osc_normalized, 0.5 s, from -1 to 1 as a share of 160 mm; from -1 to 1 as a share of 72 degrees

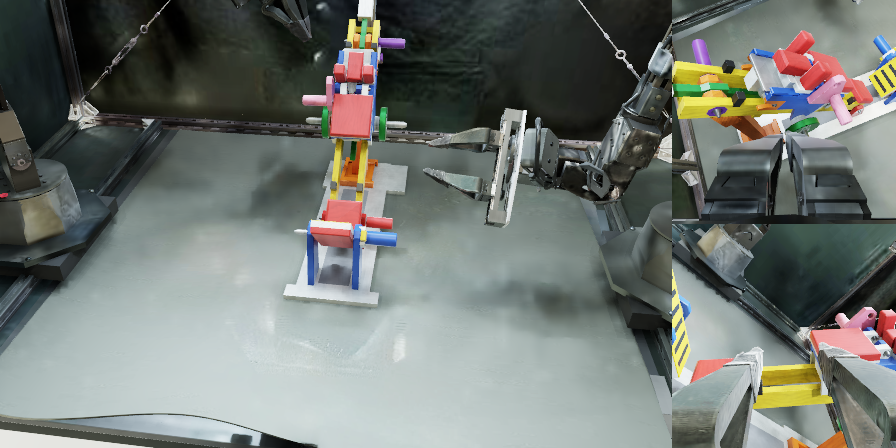R 21 -118 180, 4 100 9, 68 -9 73, 30. L 215 84 278, -16 -61 -77, -92 38 -11, 0. Camera -745 -87 587, 82 11 -56, 13 -99 0

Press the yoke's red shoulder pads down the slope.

[0.503, 0.149, 0.266, -0.034, 0.040, 0.043, 0.14, 0.290, -0.307, 0.340, 0.004, -0.408, -0.109, 1.00]
